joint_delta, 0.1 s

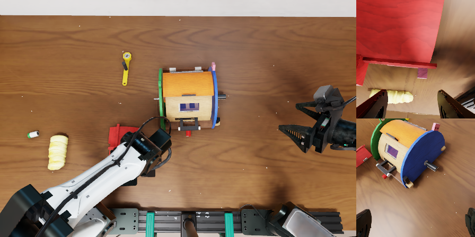R joints -32 75 62 -74 -58 -72, 254 -245 231, 49 69 -53, 71 -67 -21, 83. L joints -41 83 41 -69 -25 42, 149 221 66, 4 53 -85, -100 -4 -7, 45. Camera 63 34 786, 32 0 -95, 1 -100 0

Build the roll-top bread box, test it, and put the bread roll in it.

R500500500500500500499 L515497475509499547499
